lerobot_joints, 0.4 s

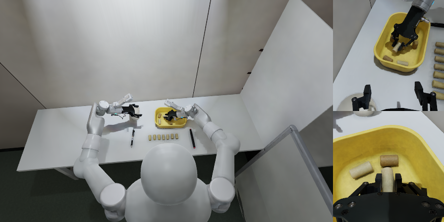R joints 77 20 -96 -47 61 17 38, 625 -26 45, 32 66 -68, 91 -42 2, 19. L joints -67 40 52 -58 -29 23 -71, 593 169 187, 27 -77 -58, -95 -33 0, 71. Camera -112 7 1248, 55 -3 -84, -6 -100 -1
{"right_j1.pos": 76.5, "right_j2.pos": 20.5, "right_j3.pos": -95.8, "right_j4.pos": -46.8, "right_j5.pos": 61.5, "right_j6.pos": 16.8, "right_j7.pos": 38.0, "right_grip.pos": 27, "left_j1.pos": -66.7, "left_j2.pos": 40.4, "left_j3.pos": 51.8, "left_j4.pos": -58.0, "left_j5.pos": -29.3, "left_j6.pos": 23.2, "left_j7.pos": -71.3, "left_grip.pos": 100}

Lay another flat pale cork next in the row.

{"right_j1.pos": 74.7, "right_j2.pos": 37.9, "right_j3.pos": -87.6, "right_j4.pos": -80.8, "right_j5.pos": 74.4, "right_j6.pos": 32.1, "right_j7.pos": 7.3, "right_grip.pos": 0, "left_j1.pos": -66.7, "left_j2.pos": 40.4, "left_j3.pos": 51.8, "left_j4.pos": -58.0, "left_j5.pos": -29.3, "left_j6.pos": 23.2, "left_j7.pos": -71.3, "left_grip.pos": 100}
